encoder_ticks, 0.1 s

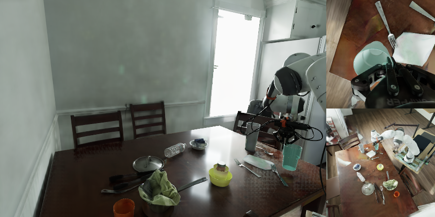R joints -41 42 -36 -93 28 124 2, 217 -644 144, -3 1 -100, 100 3 -3, 6. Camera 184 570 580, 60 -77 -22, -79 -62 3
1580,2524,1636,985,2371,3462,2071,6

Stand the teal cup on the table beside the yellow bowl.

1589,2512,1628,973,2358,3460,2079,0
